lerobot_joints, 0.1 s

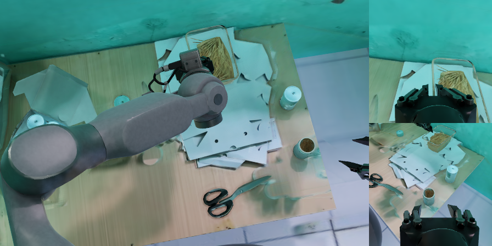R joints 23 -17 -72 119 55 -26 -33, 368 -334 141, 45 46 -77, 71 -70 0, 59. L joints 153 77 -94 -75 -143 -7 -51, 677 -16 70, 65 -2 -76, 12 -98 13, 15. Camera 170 70 1128, 30 -4 -95, -14 -99 0
{"right_j1.pos": 23.4, "right_j2.pos": -16.6, "right_j3.pos": -72.1, "right_j4.pos": 119.1, "right_j5.pos": 54.8, "right_j6.pos": -25.5, "right_j7.pos": -33.3, "right_grip.pos": 61, "left_j1.pos": 152.6, "left_j2.pos": 77.5, "left_j3.pos": -94.3, "left_j4.pos": -74.9, "left_j5.pos": -142.6, "left_j6.pos": -6.7, "left_j7.pos": -51.2, "left_grip.pos": 15}

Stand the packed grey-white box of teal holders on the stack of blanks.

{"right_j1.pos": 23.4, "right_j2.pos": -16.6, "right_j3.pos": -72.1, "right_j4.pos": 119.1, "right_j5.pos": 54.8, "right_j6.pos": -25.5, "right_j7.pos": -33.3, "right_grip.pos": 62, "left_j1.pos": 149.0, "left_j2.pos": 74.1, "left_j3.pos": -95.0, "left_j4.pos": -82.9, "left_j5.pos": -143.4, "left_j6.pos": -7.1, "left_j7.pos": -54.0, "left_grip.pos": 16}
